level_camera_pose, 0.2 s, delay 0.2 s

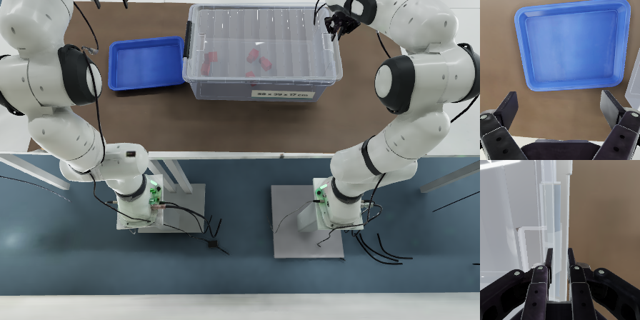R 386 882 855, -1 100 0, 100 1 -1, 19. L -433 749 852, -3 100 -1, 100 3 6, 89. Camera 1070, 1 93 36, 100 -1 0
R597720464499600500600501499019 L392687463497600499600503506089

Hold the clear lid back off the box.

R607714463505600500600495499000
